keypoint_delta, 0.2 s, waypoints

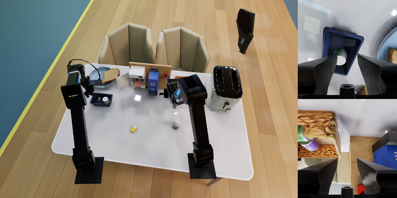R 132 984 679, 2 69 72, -100 0 3, 39. L -415 997 691, 17 99 3, -15 0 99, 38. Camera 1101, -2 84 53, 100 3 0

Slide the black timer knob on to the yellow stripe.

R482497490498485512510485514 L501501500497499504498500495
